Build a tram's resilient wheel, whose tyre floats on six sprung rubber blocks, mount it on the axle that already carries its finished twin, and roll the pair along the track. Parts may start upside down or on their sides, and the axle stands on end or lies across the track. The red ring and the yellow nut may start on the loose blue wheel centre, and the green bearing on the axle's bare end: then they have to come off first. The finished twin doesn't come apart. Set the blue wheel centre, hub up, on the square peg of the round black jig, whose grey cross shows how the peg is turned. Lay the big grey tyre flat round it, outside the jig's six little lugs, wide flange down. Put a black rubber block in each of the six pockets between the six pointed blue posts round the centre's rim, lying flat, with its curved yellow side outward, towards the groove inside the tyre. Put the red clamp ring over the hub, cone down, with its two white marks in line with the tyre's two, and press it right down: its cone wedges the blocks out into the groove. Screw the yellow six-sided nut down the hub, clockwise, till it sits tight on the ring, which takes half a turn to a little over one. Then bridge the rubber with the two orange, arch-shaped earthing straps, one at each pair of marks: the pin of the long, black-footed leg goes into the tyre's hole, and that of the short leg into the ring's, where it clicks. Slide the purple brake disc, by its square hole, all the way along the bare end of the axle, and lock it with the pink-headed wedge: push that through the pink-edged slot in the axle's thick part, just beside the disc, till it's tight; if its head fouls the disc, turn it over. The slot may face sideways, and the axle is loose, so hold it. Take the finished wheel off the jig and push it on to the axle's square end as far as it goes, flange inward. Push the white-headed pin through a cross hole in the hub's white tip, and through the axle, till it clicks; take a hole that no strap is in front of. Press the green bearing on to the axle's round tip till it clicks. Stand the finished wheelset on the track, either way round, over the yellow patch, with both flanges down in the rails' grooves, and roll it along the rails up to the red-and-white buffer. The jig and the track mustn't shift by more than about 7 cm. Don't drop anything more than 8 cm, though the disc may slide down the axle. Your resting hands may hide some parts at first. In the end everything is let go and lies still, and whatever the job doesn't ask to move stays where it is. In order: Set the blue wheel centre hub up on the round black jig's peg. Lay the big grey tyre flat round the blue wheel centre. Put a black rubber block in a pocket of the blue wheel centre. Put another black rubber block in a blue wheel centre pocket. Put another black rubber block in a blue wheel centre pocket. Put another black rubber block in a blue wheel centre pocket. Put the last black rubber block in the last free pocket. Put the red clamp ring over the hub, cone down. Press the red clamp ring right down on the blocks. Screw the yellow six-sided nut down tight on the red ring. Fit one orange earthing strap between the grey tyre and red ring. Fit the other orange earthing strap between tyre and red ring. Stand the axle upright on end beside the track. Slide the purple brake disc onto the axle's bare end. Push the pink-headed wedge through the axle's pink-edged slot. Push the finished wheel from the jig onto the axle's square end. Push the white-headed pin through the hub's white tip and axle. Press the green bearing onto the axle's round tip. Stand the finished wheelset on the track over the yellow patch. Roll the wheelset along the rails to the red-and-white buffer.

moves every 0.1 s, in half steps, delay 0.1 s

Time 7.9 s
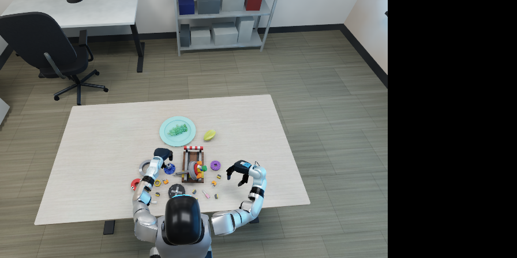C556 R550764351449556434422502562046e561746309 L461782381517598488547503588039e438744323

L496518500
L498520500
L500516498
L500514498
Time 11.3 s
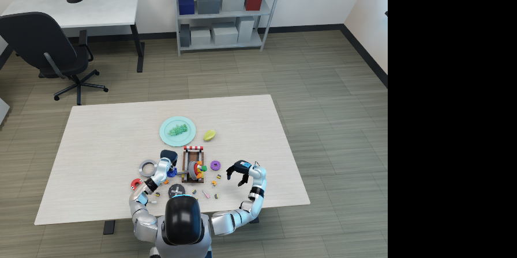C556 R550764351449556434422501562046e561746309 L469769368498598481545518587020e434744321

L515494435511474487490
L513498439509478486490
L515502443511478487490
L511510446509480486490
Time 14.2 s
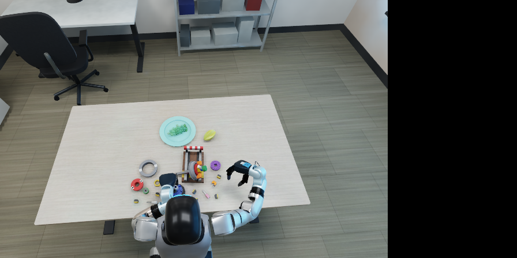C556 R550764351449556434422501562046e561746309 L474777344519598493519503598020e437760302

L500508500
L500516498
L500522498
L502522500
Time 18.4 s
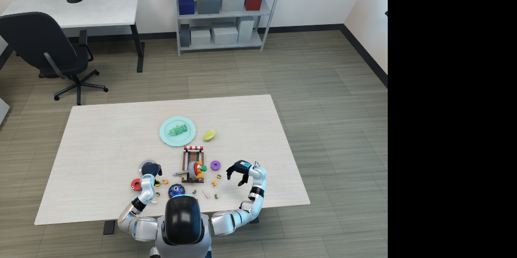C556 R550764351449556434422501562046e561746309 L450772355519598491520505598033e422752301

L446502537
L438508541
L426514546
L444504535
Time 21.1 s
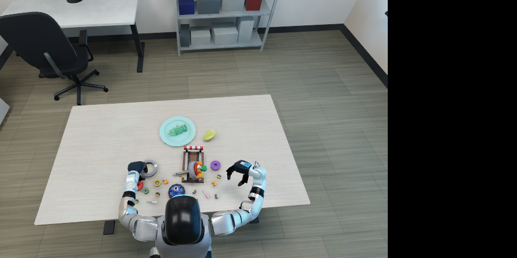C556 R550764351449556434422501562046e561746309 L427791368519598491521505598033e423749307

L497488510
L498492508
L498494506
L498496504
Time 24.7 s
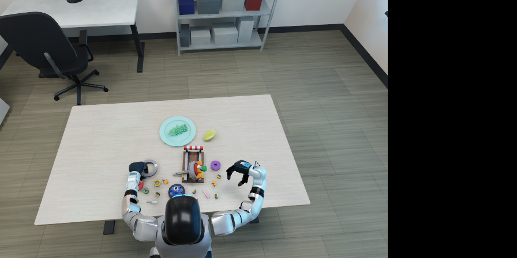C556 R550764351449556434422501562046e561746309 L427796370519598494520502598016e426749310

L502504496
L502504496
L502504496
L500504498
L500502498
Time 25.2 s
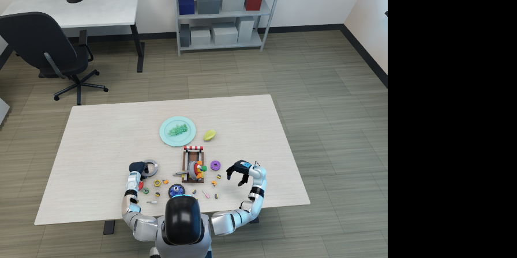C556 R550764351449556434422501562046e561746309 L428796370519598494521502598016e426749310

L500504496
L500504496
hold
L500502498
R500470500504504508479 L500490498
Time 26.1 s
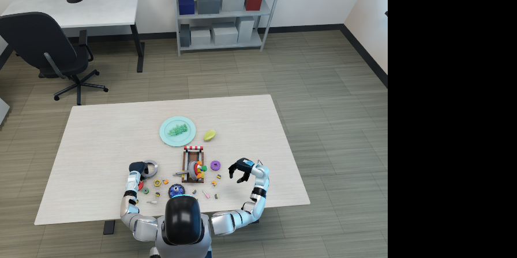C556 R550755351442554438424493565026e563744307 L428794368518598491522505598016e424749309

R490432499511508521500 L502466506497502490490
R486416501513510527500 L500460504495502488490
R482414499515510529500 L508456504491504482490
R478414499514510531500 L514458501487506475490
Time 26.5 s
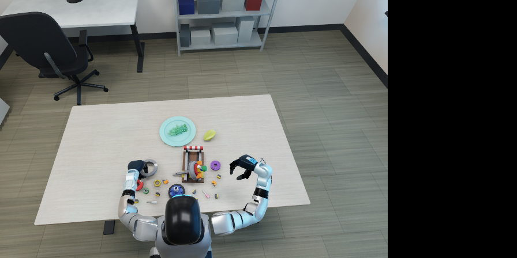C556 R548743351433550445429481568026e565742305 L428789368523596486523508597016e423747309

R480426499513510527500 L514462501487506475490
R474426499515512529500 L520458491483508471490
R466422498516514533500 L531452484480508467490
R458424498518516537500 L543444478478510465490
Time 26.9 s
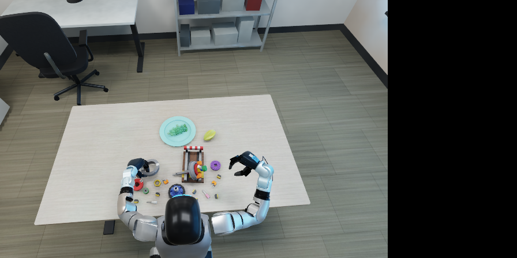C556 R544730351422542454439463570026e566742304 L431783366536590474529516594016e422745311

R454430498518516539500 L553438479478510463490
R452446500516516539500 L557438475478510463490
R452456500516514537500 L559438473478508465490
R468474498511510527500 L543454482487506473490
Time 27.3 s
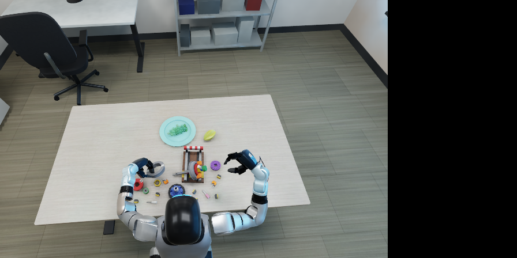C556 R537719350410527465456443570026e565744302 L440774362551575458539524589016e422745310

R468484498511510525500 L545458480487506475490
R462490500513512527500 L551456475483508471490
R466494500511510523500 L547460476485506475490
R464506502511512521500 L547460474485506473490
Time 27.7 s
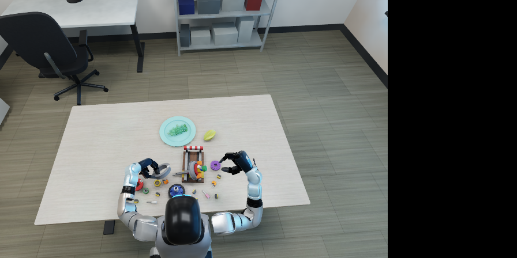C556 R531715350405514472471431566026e562750301 L448768357559562448547527584016e422746310

R460514504511514525500e471538478 L553458473481506471490
R464516502509512520500 L547462476485506475490
R460522500511510521500 L547460476483506473490
R454532500515512527500 L554458471481508471490
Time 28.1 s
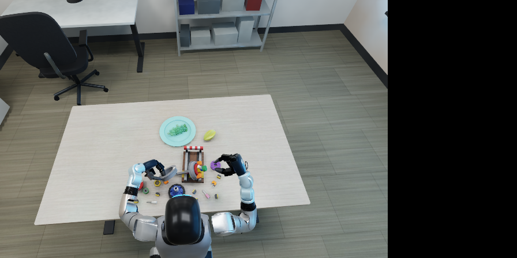C556 R525717350402501479486424563026e557756298 L456762353564547439554529579016e423747310

R462530500511510521500 L543466476485506475490
R458540498513510519500 L541468476483506475490
R454556498515512523500 L547464474479508471490
R462548498511508519500 L539470480485506475490
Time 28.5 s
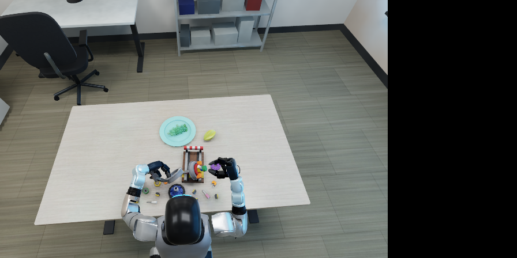C556 R519723350402485486504419558026e548763294 L463758348567530432561529573016e425749310

R462554496511506515500 L531474484485506477490
R460564496513508519500 L531474484485506475490
R460568496511508521500 L531476482483508475490
R462564492511504517500 L525478485485506475490
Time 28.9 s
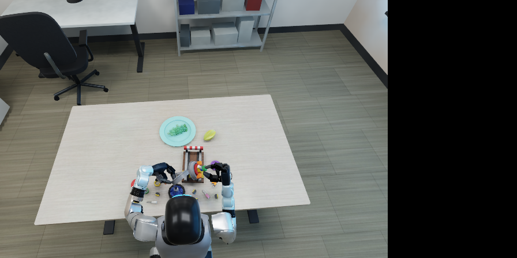C556 R514733350404472492520417551026e536767289 L470754345567514427568527568016e428751311

R466558490509502512500 L519482489485506477490
R468556490507502512500 L516484491487506479490
R472546491507500510500 L512488493489504483490
R474532493506498508500 L510488495493504488490
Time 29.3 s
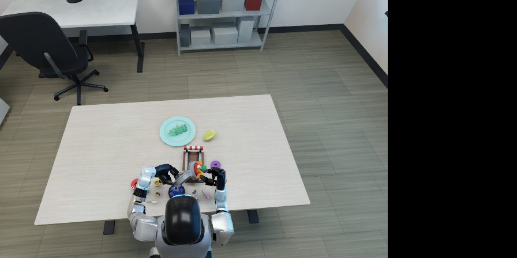C556 R511743349407464495530416546026e529768288 L473752343565500424574525563016e431753311

R472518493504498504500 L506490496491504486490
R468510492 L504492498491504486490
R468504492 L504492498491504486490
R468504492502496502500 L504492498493504486490
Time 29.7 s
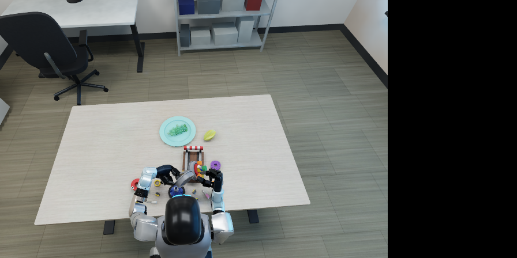C556 R508746349408461496533416543026e526769289 L474752343563492423576524560016e432753311

R468502492 L506492498493504486490
R468502492 L504492498493504486490
R470502492502496502500 L504492498495502488490
R476502493 L502492500496502492490
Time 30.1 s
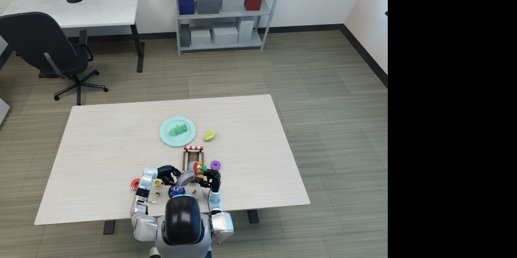C556 R505746349408461496534416543026e524769289 L474751342561484423579522558016e433754311

R480500493 L502492500498502494490
R484500493 L500494500
R484498493 L502494500
R484498493 L502492500
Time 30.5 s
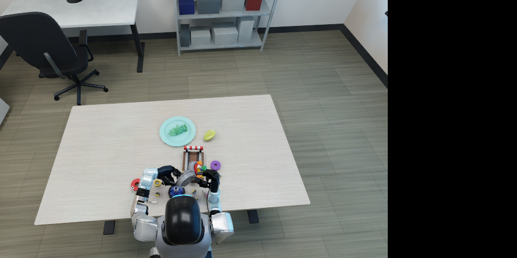C556 R505747349408460496534416542026e523769289 L474751342561482423579522557016e434754311

R484498493 L502492500
R484498493 L502492500
R484498493 L502492500
R488498493 L502492500
R492500496 L502492500
R496500498 L502492500
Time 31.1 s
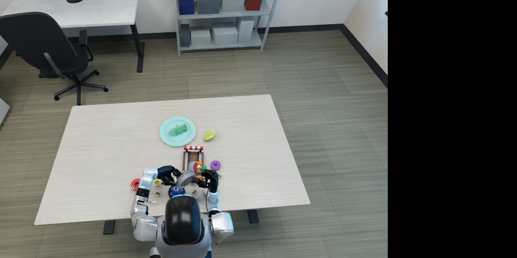C556 R503746348409460495534416543026e523768289 L475751342561482423579521557016e434754311

R496500498 L500494500
R496500498
R496500498
hold
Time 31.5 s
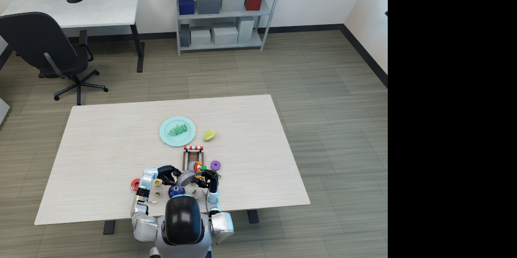C556 R503746348409460495534416543026e523768289 L475751342560481422580520557016e434754311

hold
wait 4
R500500500e506500500
R500498502e520502501
Re540500502
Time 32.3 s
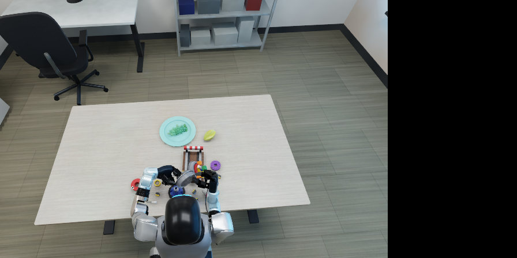C556 R503746348409460494534416543026e524768288 L475750342560481422580520557016e434754311

Re550500505
R498502500e548498504
Re534496504
Re516498501
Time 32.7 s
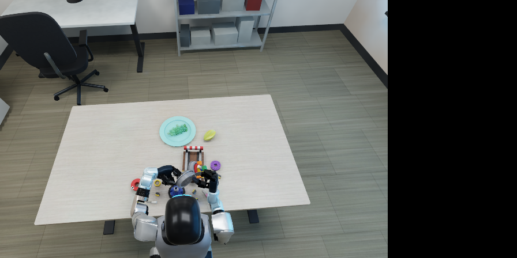C556 R503746348408460494533416543026e531768289 L475750342560481422580520557016e434754311

hold
R504500502
R506502502
R506502504
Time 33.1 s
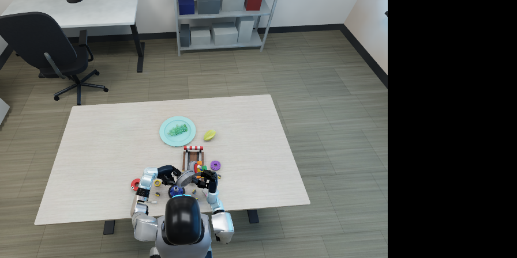C556 R502746348409460493534416543026e532768289 L475750342560481422580520557016e434754311

R506502504
R504502504
R504500502
R504500502
R504500504
R504500504
R506500504
R504500504
R504500504
R502500508500500498500
R499498514500500496500
R499500512
R502502508
R494498506
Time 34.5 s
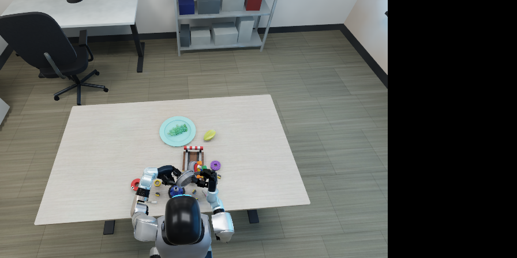C556 R502746349408461493533416543026e532768290 L475750342560481422580520557016e434754311

R486494503
R482492503
R490496501
R492496502
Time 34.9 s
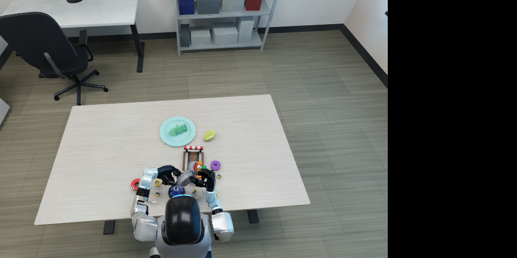C556 R499745349408461493532416543026e531768290 L475750342560481422580520557016e434754311

R490494501
R488494501
R488496501
R490496501
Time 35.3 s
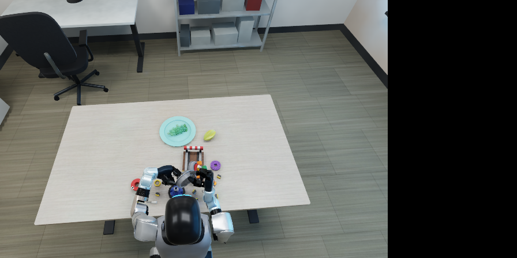C556 R497744349408461493532416543026e529768290 L475750342560481422580520557016e434754311

R494498502
hold
hold
R502500504
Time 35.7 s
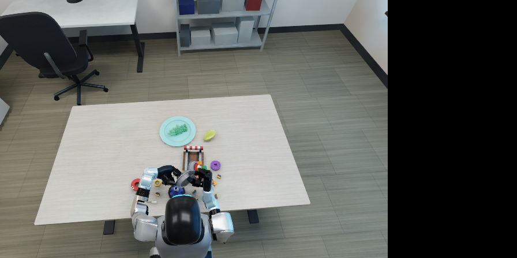C556 R495744349408462493532416543026e528769290 L475750342560481422580520557016e434754311

R504500504500500500476
R502500502500500500476
R502500502500500500486
R502500502500500500493
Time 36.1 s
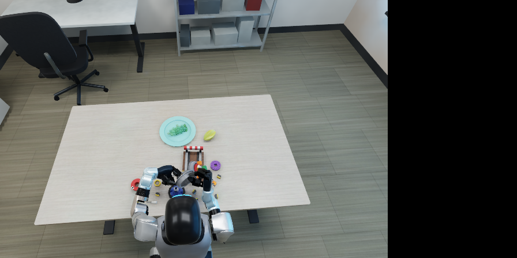C556 R495744349408462493532415543011e528769290 L475750342560481422580520557016e434754311

R502500502500500500493
R502500502500500500493
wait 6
L502500500500500500526
L502500500500500500526
L500500500500500500520
L500502500500500500514
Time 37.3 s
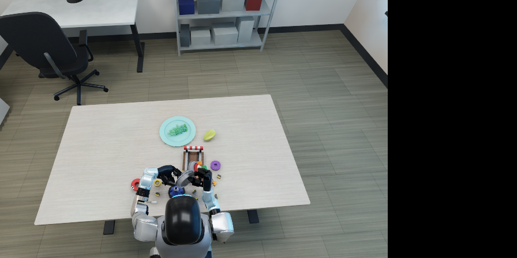C556 R495744349408462492531415543011e528769290 L475750342560481422580520557025e434754311

L500502500500500500510
L500502500500500500508
L500502500500500500507
L500502500500498500506
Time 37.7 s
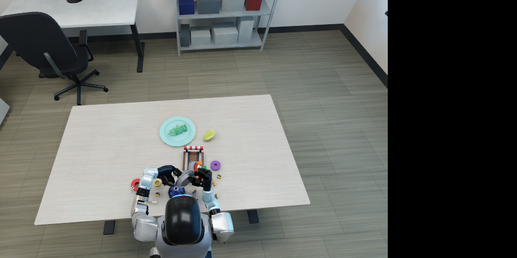C556 R495744349408462492531415543011e528769290 L475750342560481422580519557031e434754311

L500502500500498500506
L483506523500498500506
L463510548500500502505
L468510540498498502505
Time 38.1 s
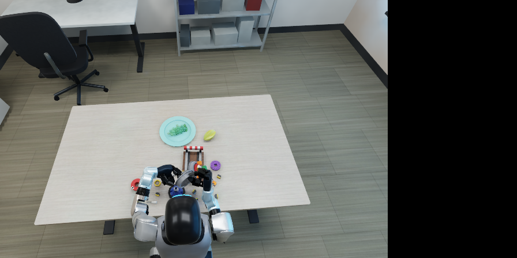C556 R495744349408462492531415543011e528769290 L473750345559481422581519556032e434753312

L468514532498498502505
L470512531498498502505
R499488484493496488493 L464512536510496509518
R498474470483490473493 L458514532517492517518
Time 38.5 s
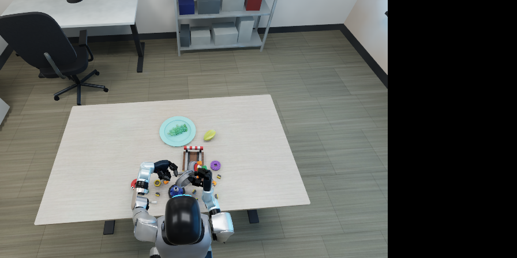C556 R495744349407463493530415544011e529768289 L468752351559482422580519556033e434749318

R494468462480486467493 L449518523527492523514
R488466463480484467493 L443518515531492526510
R482480469478484467493 L434518507535492526508
R477488471476484465493 L428518498535490526507
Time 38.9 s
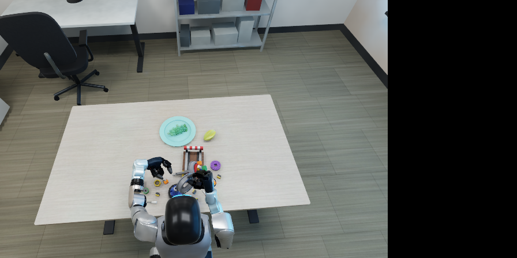C556 R494739343403480489510417555011e532768283 L460754354564501423576520562043e431745319

R475500477476484465493 L422522492533490526506
R473508481478486465493 L423520486533492526505e454488466
R481512489485492475493 L446512491525494517505e465488476
R480518493485492475493 L449510487525496515505
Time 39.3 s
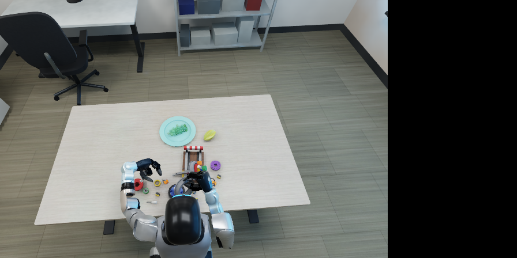C556 R490738340402497480489425566011e533768284 L446758352566525429569518570044e424744314

R474524493481490471493 L443514483527496517505
R478520495485492475493 L445512485523494517505
R478526497483492473493 L443510485525494517505
R472534501482490469493 L435512481529492520505
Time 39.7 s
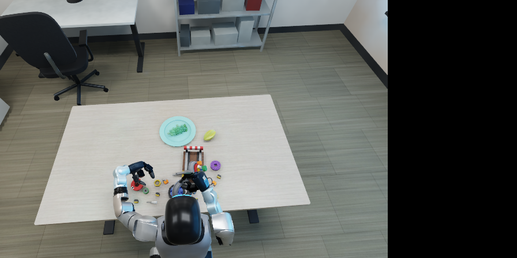C556 R485740339404509474474434571011e533768287 L438760349564540434566515573045e419743309

R478528501485492475493e479502521 L447510485523492517505
R476536503483492475493e477502521 L449508485525492517505
R472546507480492469493 L443510483529490522505
R465558512476488463493 L437512479533490526505
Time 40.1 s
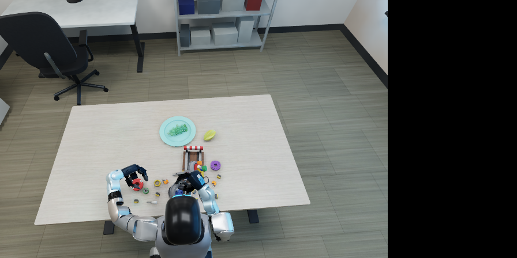C556 R480744339408520466460445574011e530768292 L429763345562555443562511578045e416743304

R465564516474488461493 L445508483537490528505
R465572520474488461493 L458502490537490528505
R467574522476488461493 L468500492537490528505
R469578524476488463493 L482494499525494519505
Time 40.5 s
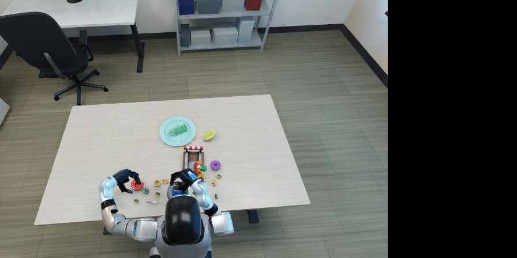C556 R473754342418535454444466575011e527767301 L421766341555573459556504582045e413742296

R470578529474488463493 L490492501513498511505
R476580533474488463493 L492492504506498504505
R480580533476486463493 L490496501504498502505
R487556521483490475493 L490496501502496502505
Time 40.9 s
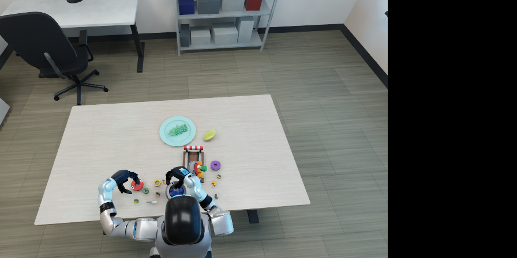C556 R468767347431545443433491573011e524764310 L421765341551579465556501583045e412742293

R491548520485492479493 L490496501502496502505
R493542520487492481493 L492498500502496502505
R493542524487492481493 L492498500502496502505
R495532518489494485493 L492498500500496502505
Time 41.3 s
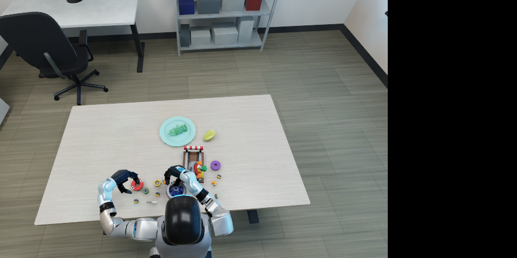C556 R466777351441548435429507570011e522761316 L421765341551579466556500583045e412742293

R495526512492496492493 L492498500500496502505
R497522510496498494493 L492498500500496502505
R498518508 L492498500500496502505
R495514510500498498493 L492498500500496502505
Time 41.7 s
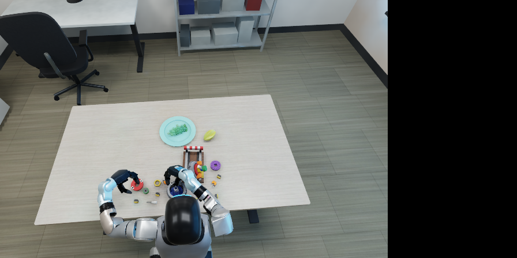C556 R466782353446548431428515568011e520759318 L421765341551579466556500583045e412742293

R496512508500498498493 L492498498500498502505
R496510508498498498493 L492498498500498502505
R496510508 L492498500502498502505
R496506508500498498493 L492498500500496502505
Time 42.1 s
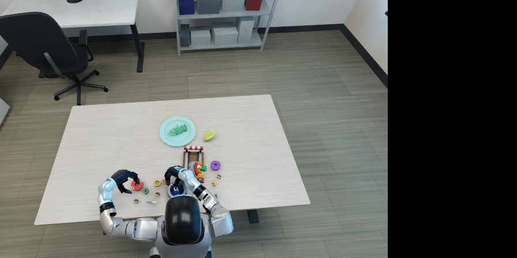C556 R466786354447549430427517567011e519758319 L421765341551579466556500583045e412742293

R496500508 L492498500500496502505
R496496506 L492498500
R496494504 L492498500
R496494504 L492498500
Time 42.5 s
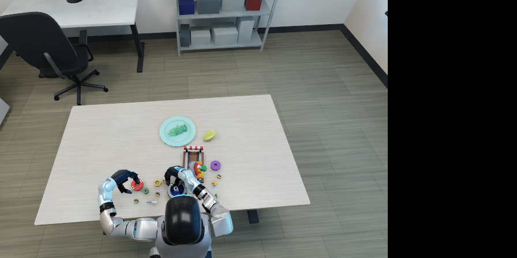C556 R466787354448549430427519566011e519758320 L421765341551579466556500583045e412742293

R496492504 L492498500
R496492504 L492498500
R496492504 L492498500
R496492504 L492498500
R496492504 L494498498
R498494506
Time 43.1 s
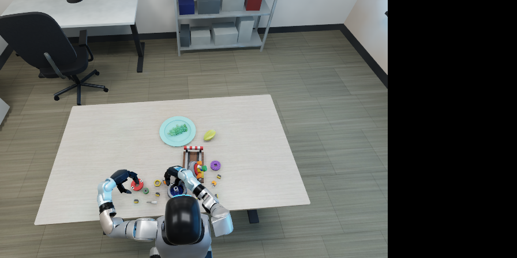C556 R466787354448549430427518566011e519758320 L420765341551579466555500583045e412742293

R500496504
hold
hold
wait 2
R500500502506500508493
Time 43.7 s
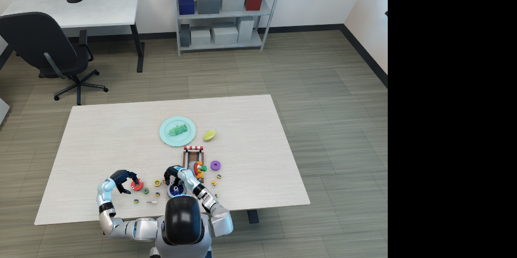C556 R465786354448549430427518566011e519758320 L419765341550580466555501584045e412742293

R500502500511500515493
R500502500509500512493
R500498500506500506493
R498504500
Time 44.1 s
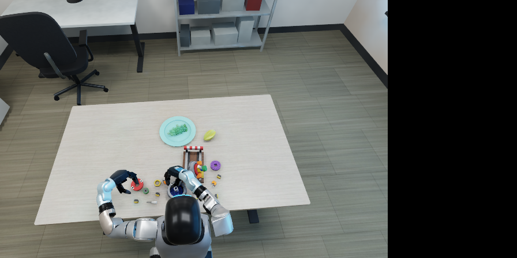C556 R465786354446549432426511566011e520759319 L419765341550580466555501584045e412742293

R500512500
R502520500
R500522498
R500514498
